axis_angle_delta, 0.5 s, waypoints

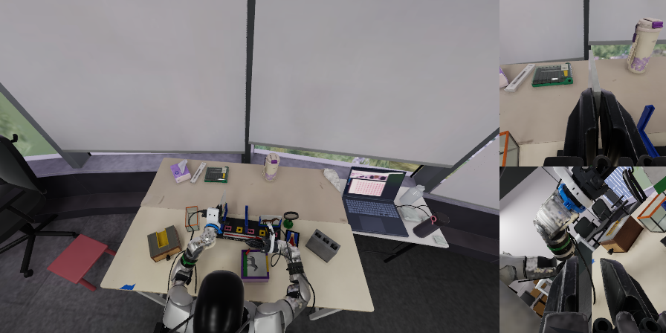R 279 -51 172, 1 98 17, 64 12 -76, 18. L 412 90 218, 99 -8 -12, -8 -100 0, 5. Camera -56 -62 1019, 67 3 -74, 8 -100 3

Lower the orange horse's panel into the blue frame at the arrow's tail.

right position: 0.0 0.0 0.0; rotation: -0.98 -0.08 -0.15 0.1; gripper: 1.9
left position: -0.5 0.1 -0.9; rotation: -0.27 -0.89 0.38 0.2; gripper: 0.0
